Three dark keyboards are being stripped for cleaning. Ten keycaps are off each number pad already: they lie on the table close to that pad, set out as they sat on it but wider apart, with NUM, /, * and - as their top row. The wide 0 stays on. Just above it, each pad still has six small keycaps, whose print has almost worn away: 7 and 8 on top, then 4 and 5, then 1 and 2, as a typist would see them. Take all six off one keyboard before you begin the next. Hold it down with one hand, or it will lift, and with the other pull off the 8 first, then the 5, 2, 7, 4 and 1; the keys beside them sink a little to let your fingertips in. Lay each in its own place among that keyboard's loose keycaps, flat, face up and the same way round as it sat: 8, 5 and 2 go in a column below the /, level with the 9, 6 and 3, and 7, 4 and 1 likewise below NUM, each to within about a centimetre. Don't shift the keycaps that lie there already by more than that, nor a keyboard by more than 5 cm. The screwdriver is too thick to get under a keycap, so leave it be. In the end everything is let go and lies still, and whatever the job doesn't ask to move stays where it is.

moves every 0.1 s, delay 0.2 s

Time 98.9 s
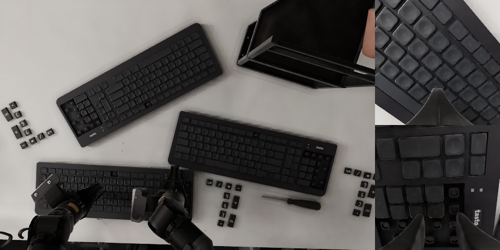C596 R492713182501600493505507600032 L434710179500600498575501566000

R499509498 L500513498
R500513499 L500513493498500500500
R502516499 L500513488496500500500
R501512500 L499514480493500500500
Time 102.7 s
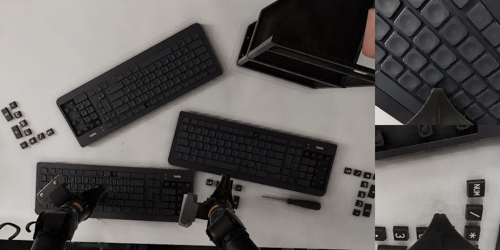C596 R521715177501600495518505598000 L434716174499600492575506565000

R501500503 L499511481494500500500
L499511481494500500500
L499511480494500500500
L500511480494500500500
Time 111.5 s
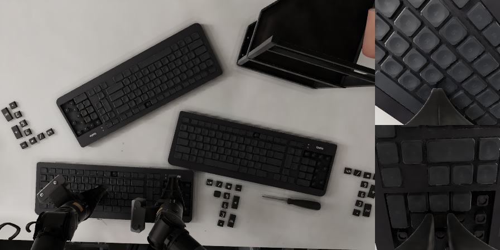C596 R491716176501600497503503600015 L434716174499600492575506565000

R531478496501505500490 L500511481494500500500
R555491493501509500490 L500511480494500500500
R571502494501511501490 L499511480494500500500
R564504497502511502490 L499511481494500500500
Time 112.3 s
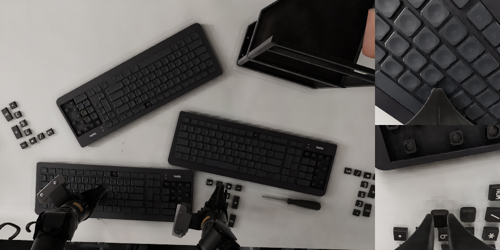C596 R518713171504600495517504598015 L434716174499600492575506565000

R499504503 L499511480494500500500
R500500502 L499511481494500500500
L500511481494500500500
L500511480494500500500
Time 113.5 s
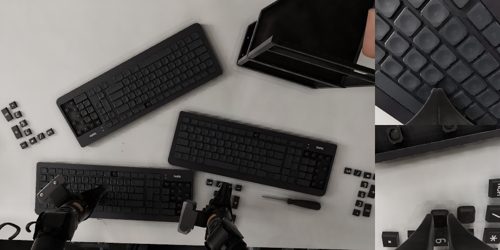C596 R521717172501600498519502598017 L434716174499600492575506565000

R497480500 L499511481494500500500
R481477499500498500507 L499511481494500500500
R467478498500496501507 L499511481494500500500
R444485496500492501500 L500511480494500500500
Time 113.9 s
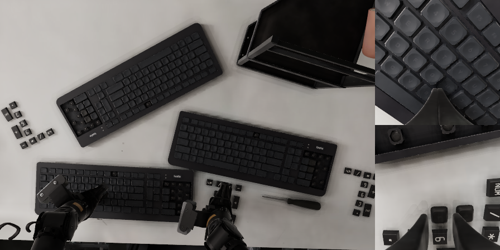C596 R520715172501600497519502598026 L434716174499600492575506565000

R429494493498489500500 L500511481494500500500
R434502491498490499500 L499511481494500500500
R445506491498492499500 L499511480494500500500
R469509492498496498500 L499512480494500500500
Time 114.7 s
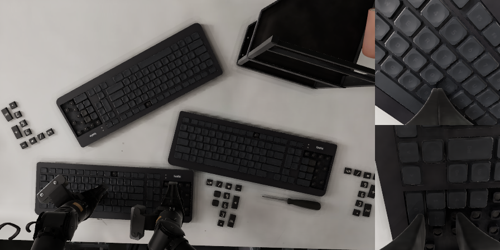C596 R491715172502600497505503600031 L434716174499600492575506565000

R499506496 L499511480494500500500
R499505496 L499511481494500500500
R499505496 L499511481494500500500
R499505496 L499511480494500500500
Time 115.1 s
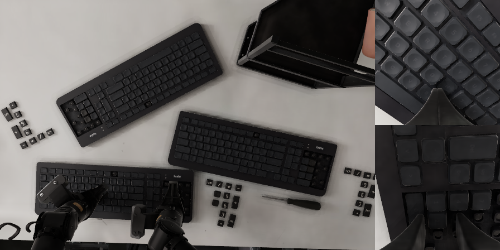C596 R491716172502600497505503600031 L434716174499600492575506565000

R499505496 L499511480494500500500
R499504497 L500511481494500500500
R499504497 L500512480494500500500
R500502498500499500469 L499511480494500500500
R500499499500500500469 L499511481494500500500
R500500500500500500484 L499511481494500500500
R500500500500500500486 L499511480494500500500
R500500500500500500486 L499511480494500500500
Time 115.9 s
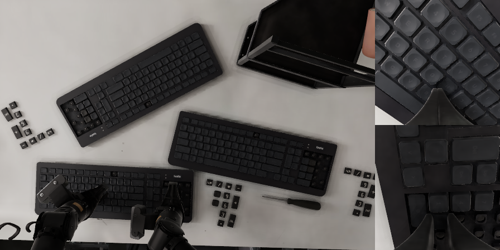C596 R491716171502600497505503600015 L434716174499600492575506565000

R500500499500500500486 L499511481494500500500
R500496499 L499511480494500500500
R500492499 L500511481494500500500
R500483499 L500511481494500500500
R500473499 L499511480494500500500
R514474497500502500490 L499511481494500500500
R530477494500504501490 L499511480494500500500
R554487490501507500490 L499511481494500500500
R569500489501510500490 L499511481494500500500
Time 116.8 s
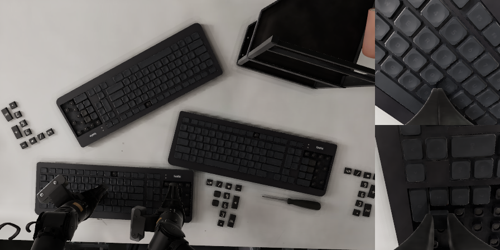C596 R492714171502600497505503600015 L434716174499600492575506565000

R562503492502511502490 L499511481494500500500
R550501495502509503490 L500511481494500500500
R526507500502505503490 L500511480494500500500
R510514502502503502490 L499511481494500500500
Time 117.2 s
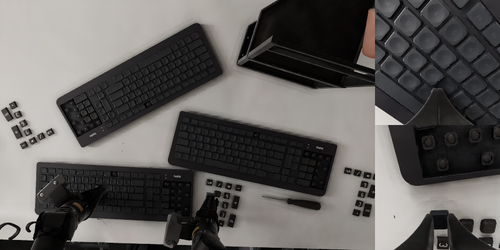C596 R515713165504600495516504599015 L434716174499600492575506565000

R500510503502501502490 L499511481494500500500
R498504503 L499511481494500500500
R499500503 L500511480494500500500
R500498502 L500511480494500500500
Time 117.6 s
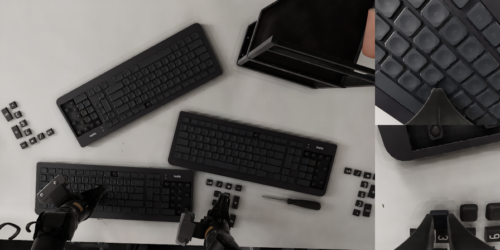C596 R520717165502600497519503598015 L434716174499600492575506565000

R500498502 L499511481494500500500
R500498502 L499511481494500500500
R500498502 L499511480494500500500
R500498501 L499511481494500500500
L499511480494500500500
L499511480494500500500
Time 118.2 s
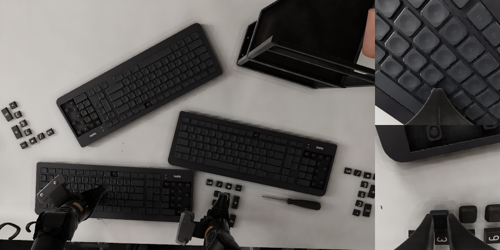C596 R519717165502600497519502598015 L434716174499600492575506565000

L500511480494500500500
R499499501 L499511481494500500500
R499499501 L499511481494500500500
R499499501 L499511481494500500500
L500511480494500500500
L500511480494500500500
R499501500500500501504 L499511481494500500500
R499504500 L499511481494500500500
R499503500500500501514 L499511481494500500500
R500502499500501500509 L500511481494500500500
R499492499 L500511480494500500500
R498481499 L499511480494500500500
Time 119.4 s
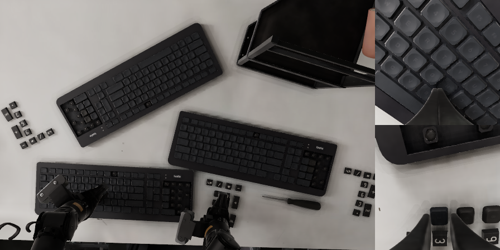C596 R519717166501600498519502598023 L434716174499600492575506565000

R487479504499498500507 L499511481494500500500
R478482508499496499507 L499511481494500500500
R462491515499493499500 L500511480494500500500
R451499518498491498500 L500511480494500500500
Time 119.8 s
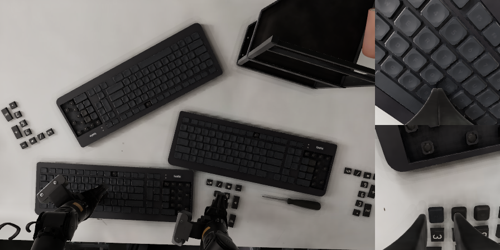C596 R516712168499600499520501598029 L434716174499600492575506565000

R446504519498490498500 L499511481494500500500
R444505519497489498500 L499511481494500500500
R453508515497490498500 L499511480494500500500
R462512510497492497500 L499511480494500500500
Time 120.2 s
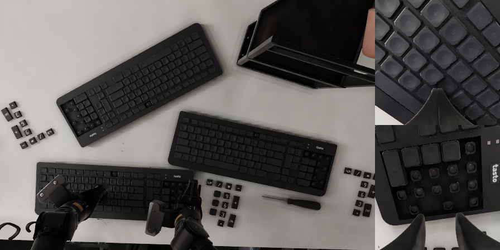C596 R499710177499600499513501599031 L434716174499600492575506565000

R480515502497494497500 L499511480494500500500
R492516496498496498500 L500511481494500500500
R500517493498497498500 L500511481494500500500
R500518493498498499500 L499511480494500500500
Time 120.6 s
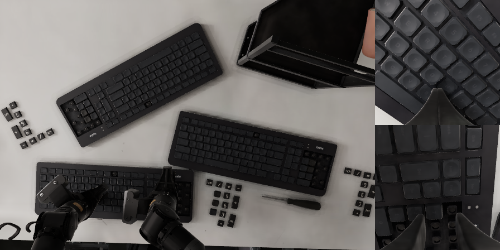C596 R487713182500600498507502600031 L434716174499600492575506565000

R501516493498498499500 L499511480494500500500
R500512493 L499511481494500500500
R500509493 L500511481494500500500
R500508493 L499511480494500500500
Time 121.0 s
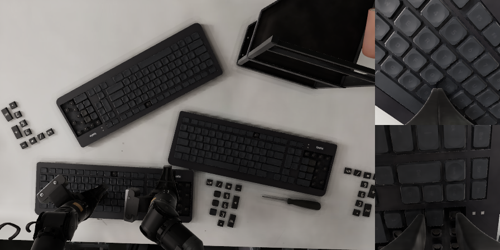C596 R488716182501600498506502600031 L434716174499600492575506565000

R500508493 L499511480494500500500
R500508493 L499511481494500500500
R500508494 L500511481494500500500
R500507494 L500511480494500500500
R500503496499499500470 L499511481494500500500
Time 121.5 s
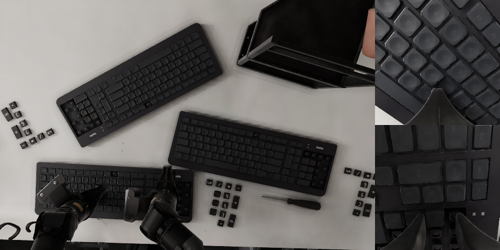C596 R487716182501600498506502600031 L434716174499600492575506565000

R499499498500500500470 L499511481494500500500
R501500501501500500484 L499511480494500500500
R501501502501501500487 L499511481494500500500
R501500501501501500487 L500511480494500500500
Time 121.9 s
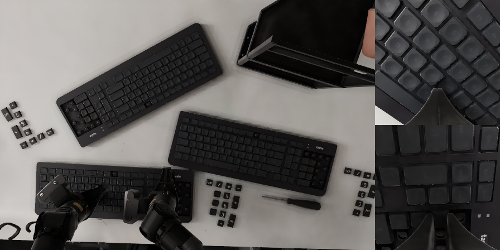C596 R487716181500600497505503600014 L434716174499600492575506565000

R501500501500501500487 L499511481494500500500
R501496500500500499490 L499511480494500500500
R501492499499500498490 L499511480494500500500
R501481499 L500511480494500500500
R500470500 L500511481494500500500
R515473500500502500490 L499511481494500500500
R530476500501505500490 L499511481494500500500
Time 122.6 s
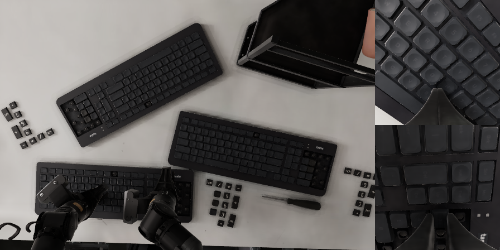C596 R487715181501600496505504600014 L434716174499600492575506565000

R553493500501508500490 L499511480494500500500
R569506503502512500490 L500511480494500500500
R564508505502512502490 L499511481494500500500
R552504506503510502490 L499511481494500500500
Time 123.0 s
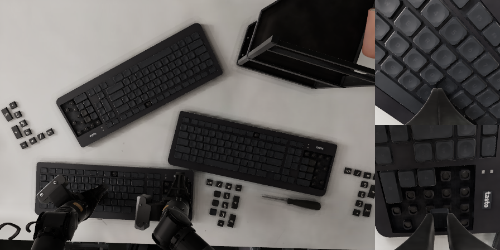C596 R499711178503600495509505599014 L434716174499600492575506565000

R528507507503506503490 L499511480494500500500
R511514506503503502490 L500511480494500500500
R501510506502501502490 L500511481494500500500
R499504505 L499511481494500500500
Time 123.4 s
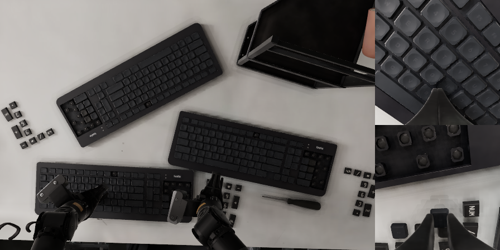C596 R515715178502600496519504598014 L434716174499600492575506565000

R501500504 L499511480494500500500
R502499503 L499511480494500500500
R502499503 L499511481494500500500
R501499502 L499511481494500500500
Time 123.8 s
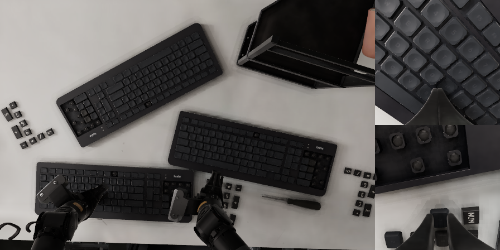C596 R515717179501600497520503598014 L434716174499600492575506565000

R501499502 L500511480494500500500
L500511480494500500500
L499511481494500500500
R500501500500500500505 L499511481494500500500
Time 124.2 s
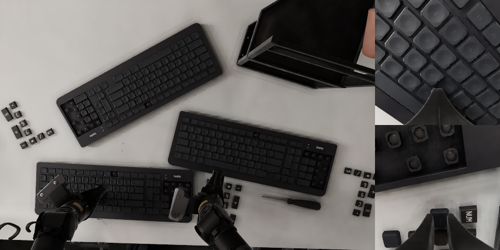C596 R515717180501600497520503598014 L434716174499600492575506565000

R500504500 L499511480494500500500
R500503500500500500514 L500511480494500500500
R500502500500500500510 L500511481494500500500
R499491499 L499511481494500500500
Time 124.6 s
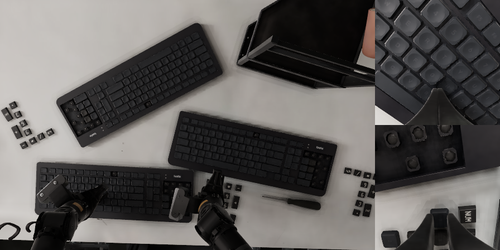C596 R515717180501600497520503598017 L434716174499600492575506565000

R497480499 L499511480494500500500
R482478497500497500507 L499511480494500500500
R467478495500495500507 L499511481494500500500
R445485490500492501500 L499511480494500500500
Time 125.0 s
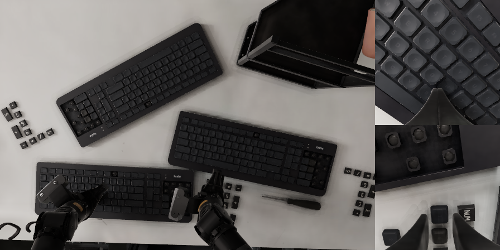C596 R515716180501600497520503598026 L434716174499600492575506565000

R432494485499490500500 L499511481494500500500
R437503484499490499500 L500511481494500500500
R448507485499492498500 L500511481494500500500
R471509490499496498500 L499511481494500500500
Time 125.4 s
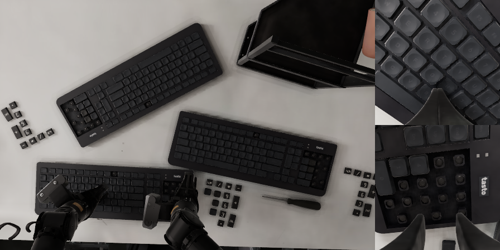C596 R496711179499600498510502600031 L434716174499600492575506565000

R488510494 L499511480494500500500
R497511496 L499511480494500500500
R499513498 L499511481494500500500
R499509498 L499511480494500500500
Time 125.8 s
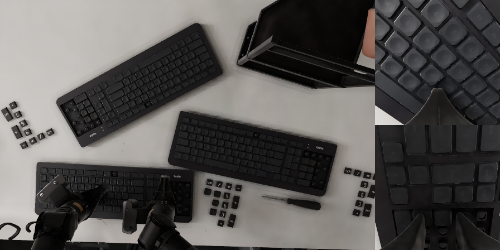C596 R487715175501600496503504600031 L434716174499600492575506565000

R500507498 L500511480494500500500
R500507498 L500511481494500500500
R500507498 L499511481494500500500
R500507498 L499511480494500500500
R500507498 L499511481494500500500
R500507498 L500511480494500500500
R500507498 L499511480494500500500
R500503500500500500469 L499512480494500500500
R500499502500500500469 L499511481494500500500
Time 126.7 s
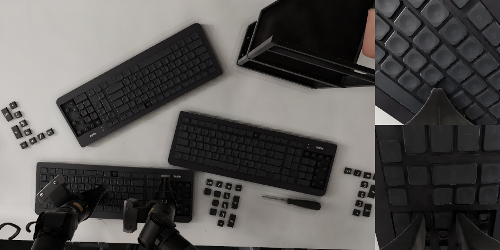C596 R487716175501600496503504600031 L434716174499600492575506565000

R501501501500500500484 L499511481494500500500
R501501499500500500486 L500511480494500500500
R500501500500500500486 L500511480494500500500
R501501499499500499486 L499511481494500500500
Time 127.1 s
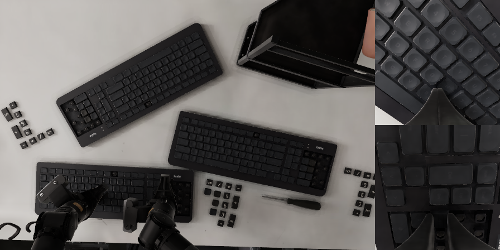C596 R487716176501600497503503600015 L434716174499600492575506565000

R500497500 L499511481494500500500
R500493501499502499490 L499512480494500500500
R499482502 L500511480494500500500
R500472502 L499511481494500500500
R514474500500504501490 L499511480494500500500
R528478499501506501490 L499511480494500500500
R550495495501509501490 L499511481494500500500
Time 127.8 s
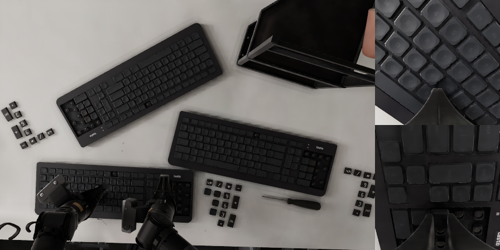C596 R487713176502600496503503600015 L434716174499600492575506565000

R563508494501512501490 L499511481494500500500
R558510495502512502490 L499511480494500500500
R547507497502510502490 L499511480494500500500
R524510499502507503490 L500511481494500500500
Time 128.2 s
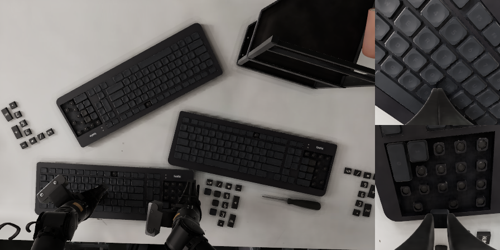C596 R502711174504600496510504599015 L434716174499600492575506565000

R508516501502504503490 L500511481494500500500
R499512502502502502490 L499511480494500500500
R497506501 L499511480494500500500
R499503500 L499511481494500500500
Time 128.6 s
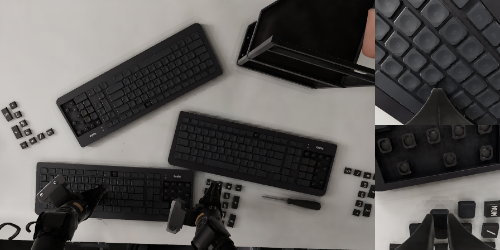C596 R514716173502600497518503598015 L434716174499600492575506565000

L500511481494500500500
L499511480494500500500
L499511480494500500500
L499511481494500500500
L499511480494500500500
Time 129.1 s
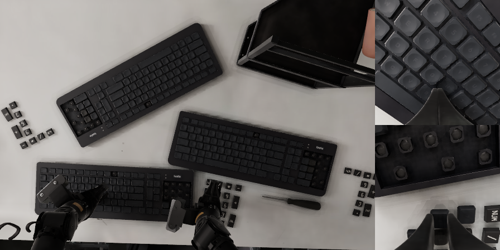C596 R514716173501600498519502598015 L434716174499600492575506565000

L499511480494500500500
R500503500500499500504 L500511481494500500500
R501506500 L500511481494500500500
R501504500499499500514 L499511481494500500500
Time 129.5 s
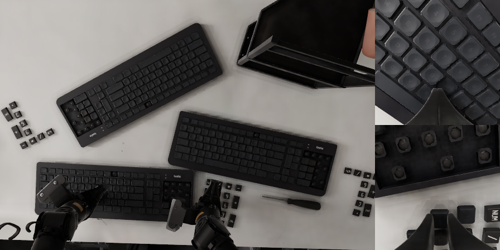C596 R514717173501600498520502598015 L434716174499600492575506565000

R500501500500499500510 L499511480494500500500
R498489500 L499511480494500500500
R496478500 L500511480494500500500
R482475500500497501507 L500511481494500500500
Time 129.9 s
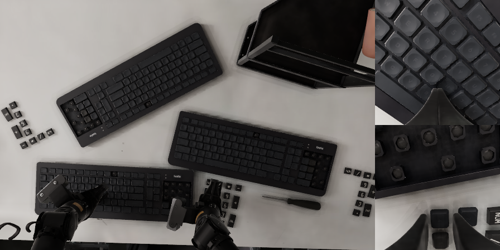C596 R514718173502600497520502598025 L434716174499600492575506565000

R469476498500495501507 L499511481494500500500
R449483495499492501500 L499511481494500500500
R436492492498490500500 L499511480494500500500
R441500492498491499500 L499511480494500500500
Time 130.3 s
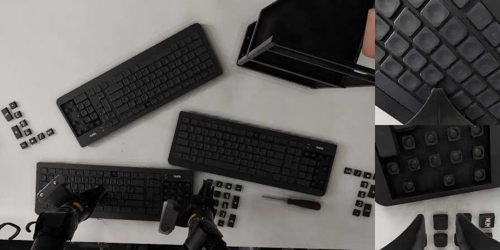C596 R507712174500600498516502599031 L434716174499600492575506565000

R451505492498492499500 L499511480494500500500
R473507494498496499500 L499511481494500500500
R488508496 L499511481494500500500
R497509497 L500511481494500500500
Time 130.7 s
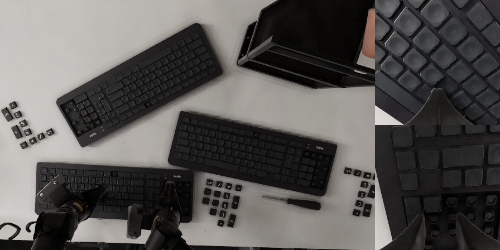C596 R488714173501600498506502600031 L434716174499600492575506565000

R499510498 L500511480494500500500
R499507498 L499511480494500500500
R499506498 L499511481494500500500
R499505498 L499511481494500500500
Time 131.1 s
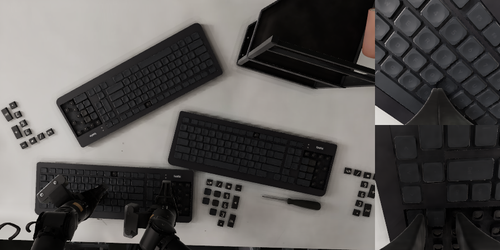C596 R487716172502600497505503600031 L434716174499600492575506565000

R499506498 L499511480494500500500
R499506498 L500511480494500500500
R499505498 L500511481494500500500
R499505498 L499511480494500500500
R499505498 L499511480494500500500
R500503498500500500469 L499511481494500500500
R500500499500500500469 L499511480494500500500
R500500499500500500484 L499511480494500500500
R500501500500500500486 L500511481494500500500
R500500500500500500486 L500512480494500500500
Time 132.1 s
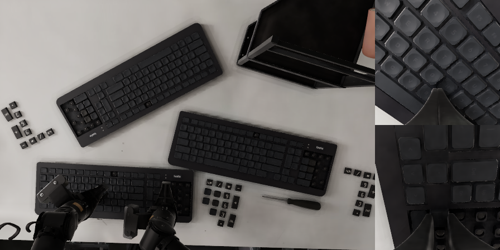C596 R487716171502600496505504600015 L434716174499600492575506565000

R500500500500500500486 L499511480494500500500
R500496500 L499511481494500500500
R500492499 L499511480494500500500
R500482499 L499511480494500500500
R500472500 L499511481494500500500
R513474498500502501490 L499511481494500500500
R528477496500504501490 L500511480494500500500
R549490492500507501490 L500509485495500500500
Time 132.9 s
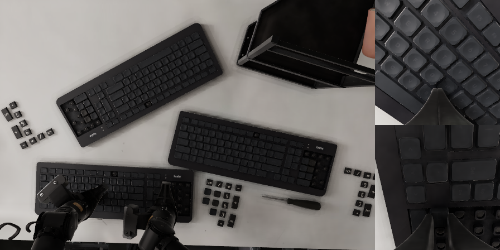C596 R487714171502600496505504600015 L434716174499600492575506565000

R564504491501510501490 L500506490497500500500
R558507493502511502490 L500501495498500500500
R546504496502509503490 L500497499499500500500
R524508500502506503490 L500490497
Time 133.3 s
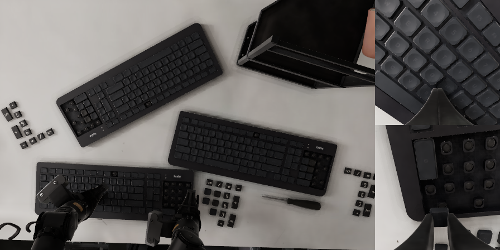C596 R505712167504600496512504599015 L434716174499600492575506565000

R508515503502503503490 L500482496
R499511503501501502490 L500485496
R498505503 L500490498
R500501502 L499495500
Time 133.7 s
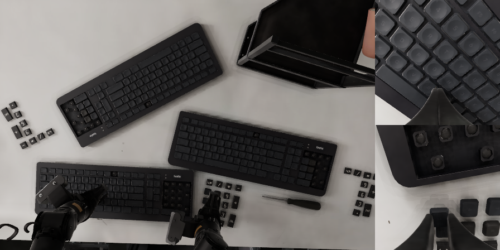C596 R514716166502600497518503598015 L435713174499599489576508565000

R500499502 L499497501
R500499502 L499497501
L500497501
L500498501
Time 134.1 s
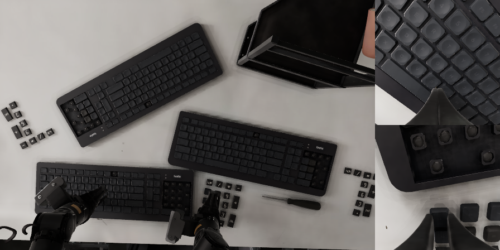C596 R514717166502600497519503598015 L435712173499599488576509565000

hold
hold
hold
R499502500500500501504 L500498504500504499514
